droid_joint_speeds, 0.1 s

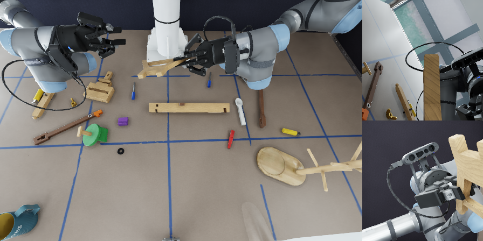R joints 40 -70 90 35 117 -242, 364 -143 375, -4 100 5, 4 5 -100, 36. L joints -39 -122 -87 -188 -120 -83, 424 33 329, 3 -96 -27, -47 -25 85, 15. Camera 807 5 703, -41 7 -91, 6 100 5

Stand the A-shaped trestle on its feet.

[0.14, 0.35, -0.55, 0.62, 0.31, -0.01, 0.59, 0.01, -0.01, 0.01, 0.01, -0.01, 0.02, 1.00]
